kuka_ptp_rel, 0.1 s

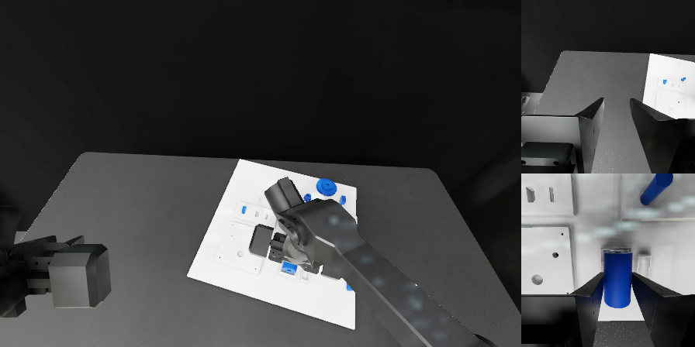R joints 24 123 100 -60 7 40, 412 -90 54, 16 -5 -99, -29 -96 0, 30. L joints 1 71 73 -44 0 1, 356 257 270, 76 2 -66, 1 -100 -1, 32. Camera 234 16 581, 62 -6 -78, -2 -100 6

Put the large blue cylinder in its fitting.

R: PTP_REL {A1 0.03, A2 -0.03, A3 -0.36, A4 0.27, A5 0.00, A6 0.03}
R: GRIP(25.1)
L: GRIP(31.7)
